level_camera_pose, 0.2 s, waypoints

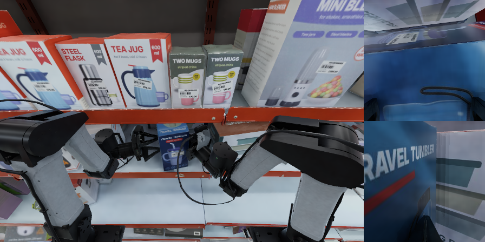R 17 401 386, -56 -5 83, 83 2 56, 0. L -106 426 362, 97 1 25, 4 -100 -9, 81. Camera 883, 0 64 77, 100 1 0
R504600346444495583583502556000 L474606341597501525504400491081

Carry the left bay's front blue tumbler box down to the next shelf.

R505607346444502583583500556000 L472606345594501534505400491081
